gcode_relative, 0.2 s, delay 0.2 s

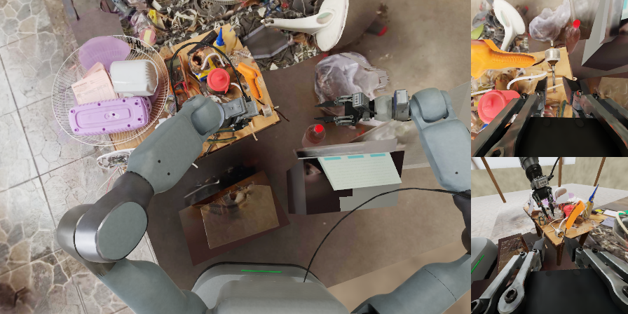R 583 -144 150, 5 92 -40, 100 -5 0, 39. L 588 69 91, 30 -43 -85, -94 -31 -17, 29. Camera 278 107 1055, 17 0 -99, 2 -100 0

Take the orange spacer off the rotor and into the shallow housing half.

T1 G91 G1 X2.6 Y3.2 Z-1.8 A0.0 B0.1 C1.0 S38.3
T2 G91 G1 X0.0 Y0.0 Z0.0 A0.0 B0.0 C0.0 S28.0
